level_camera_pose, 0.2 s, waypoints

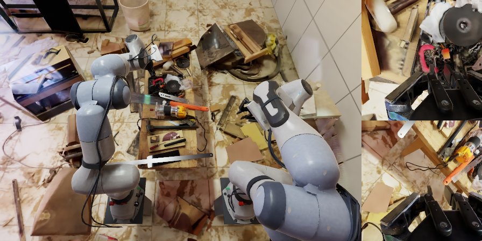R 306 867 502, -44 88 17, -62 -44 65, 30. L -178 1013 895, 24 96 12, 35 3 -93, 25. Camera 1118, 0 88 48, 100 0 0
R577717376456588517438456565030 L456753474524596512535503407025

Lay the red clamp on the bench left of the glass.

R576717376456588517438456565030 L453761479524596511542500409025
